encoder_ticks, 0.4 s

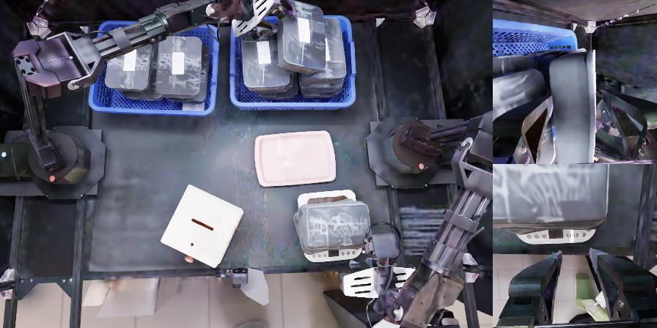R joints 64 11 8 -11 89 154, -284 -284 126, 36 2 -93, 5 -100 0, 31. L joints 32 28 -16 -35 24 -41, 292 -131 210, 21 -82 -52, -1 -54 84, 59. Camera -208 -14 952, 20 -1 -98, -3 -100 1
2774,2174,2137,1923,3064,3795,31,2410,2366,1865,1655,2322,1577,59

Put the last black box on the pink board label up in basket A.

2775,2181,2130,1924,3073,3796,30,2431,2282,1963,1588,2320,1651,60
